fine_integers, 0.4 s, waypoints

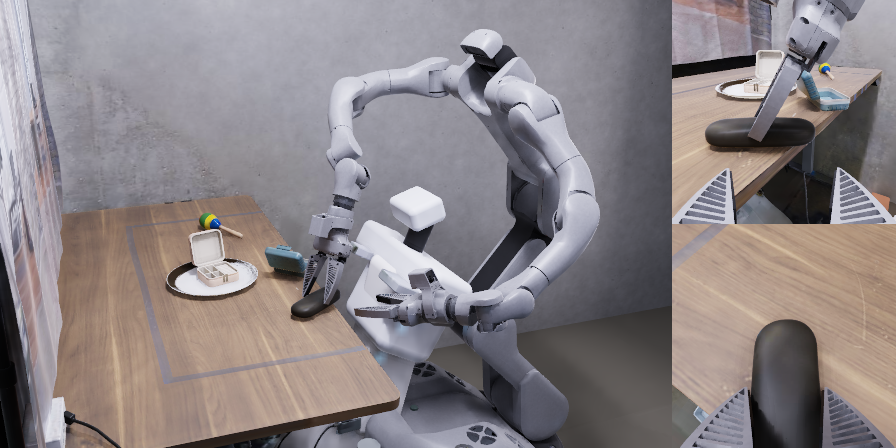R 552 134 38, 39 26 -88, 55 -83 0, 60. L 444 240 41, 51 -82 -26, -85 -53 1, 85. Camera 1062 1688 834, -32 -88 -34, -94 34 0
55168,13356,3782,-27956,-8381,-6937,5983,44393,23955,4104,18536,-10172,14116,8523

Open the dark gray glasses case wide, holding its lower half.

54809,12746,5828,-26605,-11109,-6552,5526,44402,23988,4118,18536,-10166,14122,8680
